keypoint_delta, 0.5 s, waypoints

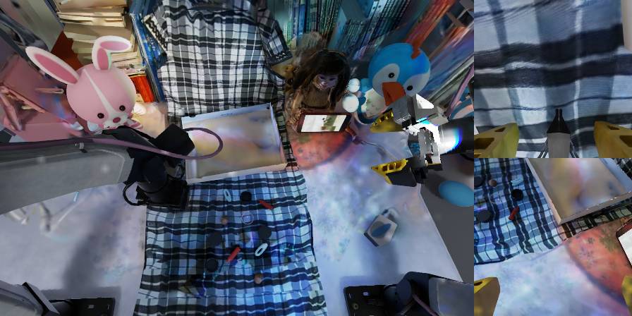R 282 375 226, -71 67 20, 24 -3 97, 89. L -161 562 173, -1 100 -2, 100 1 -9, 54. Camera 574, 2 88 47, 100 -2 0

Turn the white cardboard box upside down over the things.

R500504501496494490498502499 L512415516490493572501490558
